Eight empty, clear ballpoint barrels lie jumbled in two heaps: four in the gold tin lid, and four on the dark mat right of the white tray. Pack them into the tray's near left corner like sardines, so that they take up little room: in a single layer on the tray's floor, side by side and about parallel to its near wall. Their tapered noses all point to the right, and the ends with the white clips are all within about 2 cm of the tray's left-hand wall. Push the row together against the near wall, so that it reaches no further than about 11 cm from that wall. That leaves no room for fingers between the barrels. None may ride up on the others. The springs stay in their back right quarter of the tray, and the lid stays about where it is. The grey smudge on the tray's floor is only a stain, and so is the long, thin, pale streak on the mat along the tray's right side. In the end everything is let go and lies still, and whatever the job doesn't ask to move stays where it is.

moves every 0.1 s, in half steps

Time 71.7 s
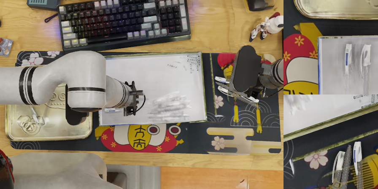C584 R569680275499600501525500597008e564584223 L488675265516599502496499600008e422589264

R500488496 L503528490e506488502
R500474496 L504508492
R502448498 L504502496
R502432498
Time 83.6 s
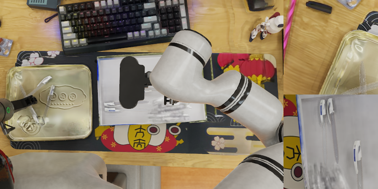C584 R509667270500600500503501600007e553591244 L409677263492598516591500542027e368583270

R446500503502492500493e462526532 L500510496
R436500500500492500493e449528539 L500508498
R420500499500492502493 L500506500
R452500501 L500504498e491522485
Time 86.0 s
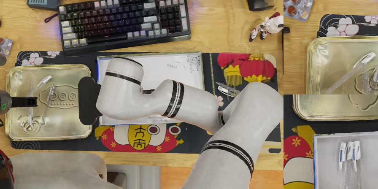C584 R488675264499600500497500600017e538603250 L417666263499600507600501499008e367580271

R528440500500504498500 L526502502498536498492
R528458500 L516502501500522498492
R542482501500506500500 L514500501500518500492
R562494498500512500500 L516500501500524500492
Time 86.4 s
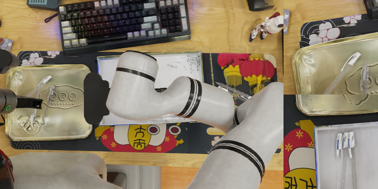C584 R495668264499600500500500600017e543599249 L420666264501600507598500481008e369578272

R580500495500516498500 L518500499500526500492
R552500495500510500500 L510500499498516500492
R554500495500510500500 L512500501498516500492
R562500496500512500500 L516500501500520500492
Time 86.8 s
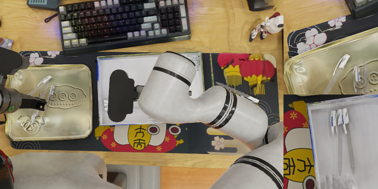C584 R507668264499600501508499600017e552596240 L423666264502600506594500467008e372577273

R580502495498516498500 L518500501500524498492
R554502495498510500500 L512500499500518498492
R557502494500510500506 L512500501500516500492
R565500494500512500506 L514500501500522500492
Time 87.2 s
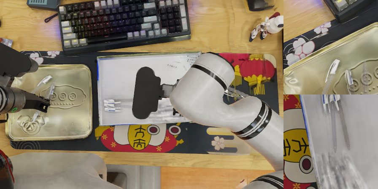C584 R517668264499600501514499599019e559592231 L425666264503600506590500456008e373577274

R581500493498516498500 L518502501500524500492
R554500495498512500500 L512502501500516500492
R555500493500512500500 L514500499500518498492
R562500496500512500500 L514500499500522500492
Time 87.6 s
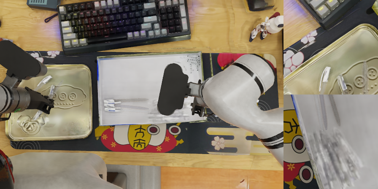C584 R530668263499600501522500597022e563587222 L428666264504600506582500443008e375576275

R579502493498516498500e511486455 L516500501500524500492
R552500495500510500500e504494468 L512500501500518500492
R551502493500510500500 L512500499500516500492
R563502494500512500505 L514502499500522498492
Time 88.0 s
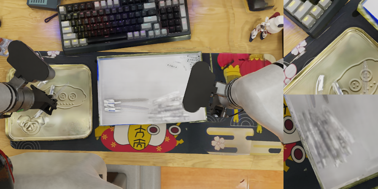C584 R544668263500600500531500595023e565584214 L431666264505600505572500430008e378575276

R576500495498516500500 L518502499500524498492
R552500495498512500500 L512500501500516500492
R550498497500510500500 L512500501500516500492
R554500495500510500500 L512500501500520500492
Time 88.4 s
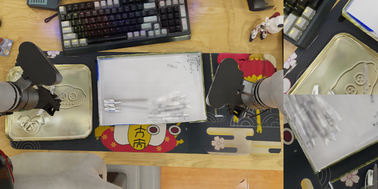C584 R554668262499600500537500593027e566582211 L434666265506600505563500422008e380574276

R558500496500512500500 L514500499500518498492
R542500497500508500500 L512500499500514498492
R534498498500506500500 L508502499500512500492
R518498499 L504502500500506500492
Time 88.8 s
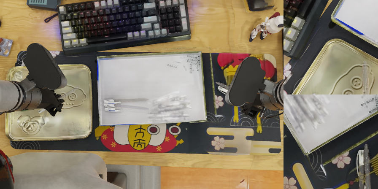C584 R565668261500600499543500590027e566580209 L436666265507600505554500416008e381574277

R516498501502504500500 L504500498500506500492
R516500499 L504500500500508500492
R520500497500504500500 L504500500500506500492
R516500499 L504500498500504500492
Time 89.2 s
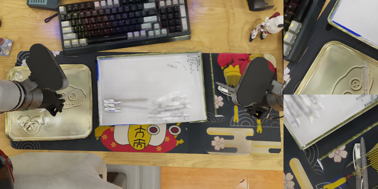C584 R568669261500600500545500589027e566580209 L437666265508600505551500414008e381574277

R514498503 L504502498500506500492
R514498505500502500500 L502502498500506500492
R514498503 L502500500500506500492
R508498503502502500500
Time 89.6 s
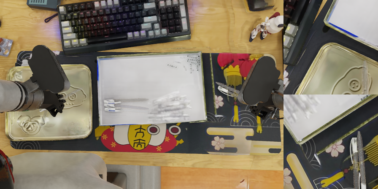C584 R571669261500600499547500588027e566579209 L437666265508600504548500412008e382574277

R502498504
hold
hold
hold
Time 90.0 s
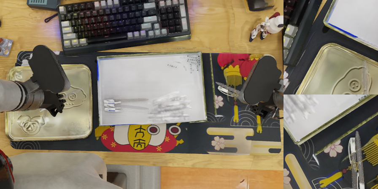C584 R571669261500600500547500588027e566579209 L437666265508600504548500412008e383573277

R515504491 L522502507500506500492
R531510482 L541502515500514500492
R533518480498502500490 L563498510500520498492
R523520487500500500490 L572498505500524500492
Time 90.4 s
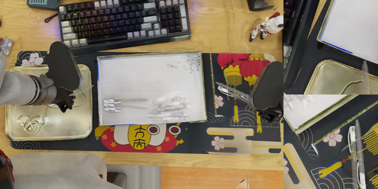C584 R576670259500600500548500588024e566579207 L444666267508600504540501408008e388574277

R519524489500500500493 L576500501500526500492
R513516491 L548500497498516500492
R504516494 L548500499498516500492
R500520500 L562500508500520500492
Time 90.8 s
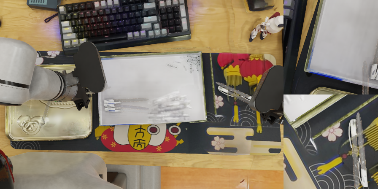C584 R578674257500600500548500588018e566581207 L457666269508600502525500403008e400573277

R500524498 L578500507500524498492
R500516502 L550502501500516500492
R500514502 L550500501500514500492
R500514502 L562500506500518500492
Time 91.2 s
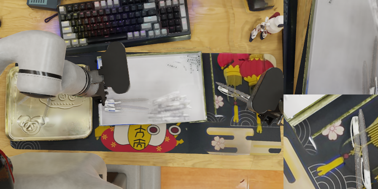C584 R578678257500600500548500588018e565583207 L469666271509600502512501401008e411574274

R498514502 L570500506500518500492
R500510502 L556518500498514500492
R500508502 L546534497498508500492
R498506498 L522552493
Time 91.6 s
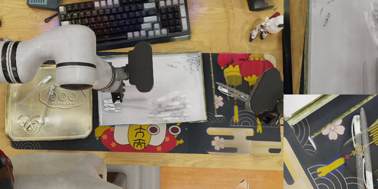C584 R578680257500600500548500588018e565584207 L479670273509600501505500400008e421575270

R496502496 L507560488
R493502492 L497548486
R491502487500504500500 L501530482
R482502493500508500500 L504512474e506490498
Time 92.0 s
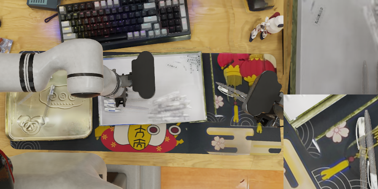C584 R576680256500600500550500587018e564584206 L480679270509600501504500400008e423580268

R476500500500512500500 L502504468e508482503
R467500508500514500500 L504498464
R469502510498514500500 L502498468
R471502512498510500500 L501498478
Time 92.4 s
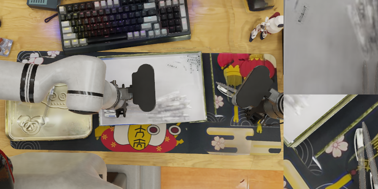C584 R570680257500600500559500581018e564586206 L480679263509600500504499400008e424578268

R475500518500508500500 L501500486
R485502511 L500500494
R496504504 L500500496e508480501
R500504500500498498482 L502498498500502500514e508476501
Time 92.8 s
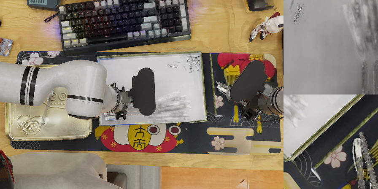C584 R568680259500600500561500579018e564587208 L480679262509600500504500400008e424577268

R498506500500498500482 L502496500500500500510
R498504498500500500491 L502496502502500500508
R500504498500500500492
R500504498500500500492 L500484498
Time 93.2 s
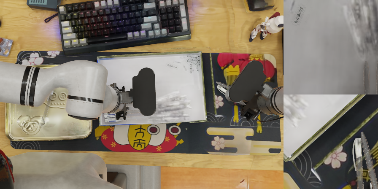C584 R568680259500600500561500580008e564587207 L480678262508600501504500400017e425575268

R500504498500500500492 L500470498
R500490498 L488450503498496500500e487450517
R500476498 L472438506498492500500e475440522
R502476500 L477452511500494500500
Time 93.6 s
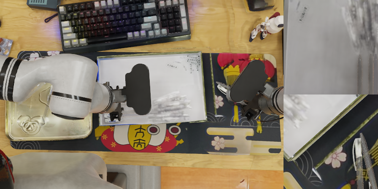C584 R567678259500600501561500580008e564586207 L477670261508600499506499400017e422568270

R500468498 L461478514500490502500
R496454498 L439494508498484504500
R500444500 L423498513498480506500
R502462498 L451496511500486504500
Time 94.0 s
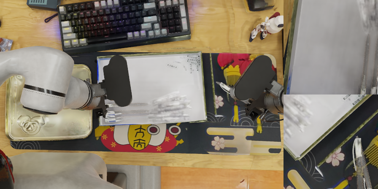C584 R567670260500600501561500580008e566581207 L467668263506600499516498401017e415565274

R490480499498496500492e500500502 L451498511500486504505
R478490499498492500492e498508504 L437500508498484504505
R472490504500492500492 L423500513498480504500e433502516
R482492505 L447498511498484502500e449506511
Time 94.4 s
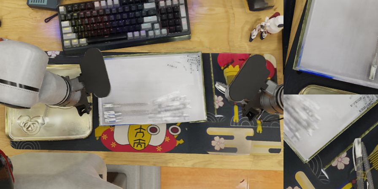C584 R563667260500600500558500582008e566581207 L454668265503600499528498404021e404564277

R480496505500494500492 L445500509498486504500
R472498504500492500492 L435500508498482504500
R466500506500490500492 L423500511498480506500
R476500504500494500492 L445498511500486504500
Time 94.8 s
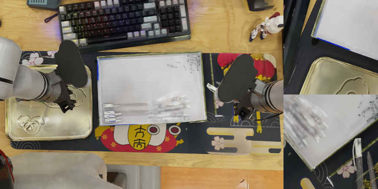C584 R557666260499600500554500584008e566582208 L442668266501600498539497408021e394564278

R476500504500494500492 L445500509500484504505e450508499
R472500504500492498492 L433500506498482504505e438510496
R466502506500490500492 L419502507498480506500
R478502505500492500492 L443500506498484504500
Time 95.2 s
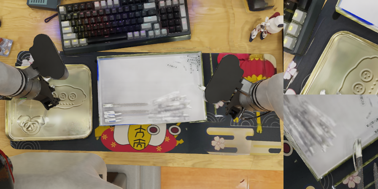C584 R552666261499600500549500587008e565583210 L430668268499600497549498413026e383565278

R478500505500494500492 L445500509498484504500
R474500504500492498492 L437498506498482504500
R470500506500492500492 L432500506500482506500e443504486
R476500504500492500492 L444500504500486506500e451508485
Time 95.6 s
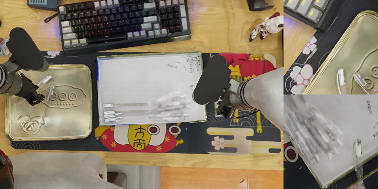C584 R547666262500600500546500589008e565584212 L420668270497600496558499418026e374565276

R488500503 L468500500498492504500
R484500503500496500492 L474500500498494502500
R478500505500494500492 L474500500498492500500
R474500504500492500492 L470500500500492502500
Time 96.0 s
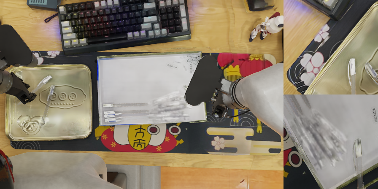C584 R543666262499600500542500591008e564585214 L413668271495600496563500422026e369565274

R480500505 L476498498500494502500
R484500505500496498492 L482498499
R492500503 L488500497498496502500
R492500501500496500492 L494500496
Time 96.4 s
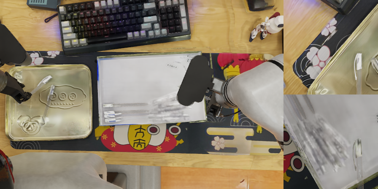C584 R540666263500600500540500592008e564586217 L410668271494600496565500424026e366565273

R488500501 L496500496e494508498
R484500503500494500492 Le494508498
R486500503 L498502496
R494500504
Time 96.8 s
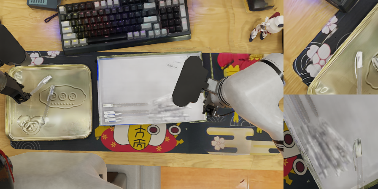C584 R537666263500600500538500593008e564587218 L409668270494600495565500424026e366566273

hold
hold
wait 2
R482500503500494500492 L506512504
R462500506500488500492 L513524511
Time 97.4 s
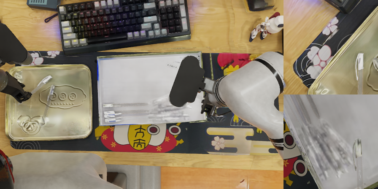C584 R535666263500600500535500594008e563588220 L410669272494600495565500424026e367567273

R439500510502482500492 L513532509
R429500512502480500492 L510532505
R423500511500478502492 L508534503
R451500509500486500492 L506522500
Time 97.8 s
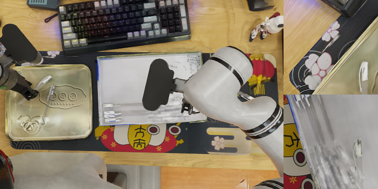C584 R522667265500600500523500597008e559592230 L412675273494600495565500424026e369571274

R451498511502486500492 L502516496e494524494
R441500510500482500492 L500516498e493526492
R423500511500478502492 L498518496
R449498509502486500492 L500512496
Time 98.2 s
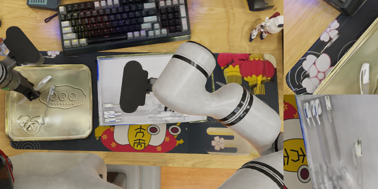C584 R511667266500600500512500599008e553595239 L412678273494600495565500424026e369575273

R447498509502486500492 L500508498
R437500510500482500492 L500506498
R421500513500478502492 L500506498
R453500507500488500492 L500506498
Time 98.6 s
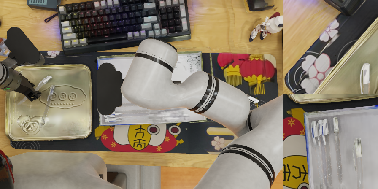C584 R499667268500600500501500600008e545598248 L412679273494600495565500424026e369575273

R454506505500492500492 L500506498
R443514506500492500492 L500506498e494514494
R446536505502492502492 L500508498500498498474e492516494
R468556502 L500510498500498498474
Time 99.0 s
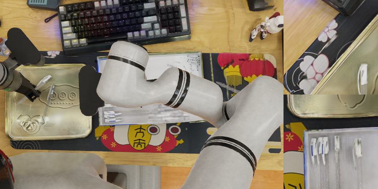C584 R490672269500600500496500600008e538601252 L412679273495600495565499424011e368577272

R488554495 L496508500500500500485
R494542494 L498504500500500500493
R499524492 L498504500500500500493
R499510490 L498504500500500502493
